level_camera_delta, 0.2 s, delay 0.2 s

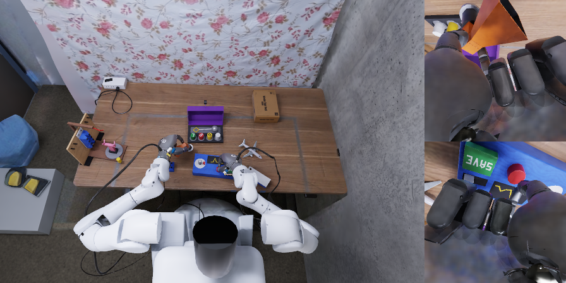R 58 1224 532, -30 95 -8, -27 -17 -95, 0, tips -48 -160 222, -51 -164 224, -21 -142 134, -1 -145 130, 17 -145 120. L -119 1173 629, 37 91 19, -46 0 89, 17, tips -73 154 214, -74 183 215, -35 150 115, -16 152 116, 7 158 113. Camera 1306, 2 87 49, 100 -2 0

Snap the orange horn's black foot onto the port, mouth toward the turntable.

R500500500t500501500i500501500m500500500r500500500l500500500 L530481478494531518483t500500500l500500500
